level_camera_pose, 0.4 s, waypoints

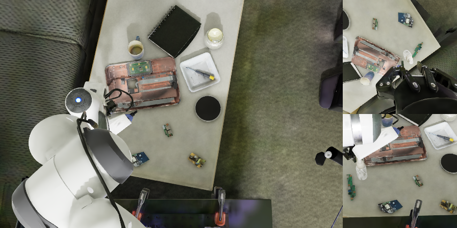R -243 1313 179, 0 100 -1, -82 0 -57, 50. Camera 1470, 0 99 15, 100 0 0
R439828295500600499418500443050

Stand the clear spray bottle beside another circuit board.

R439828295501600500418500442050
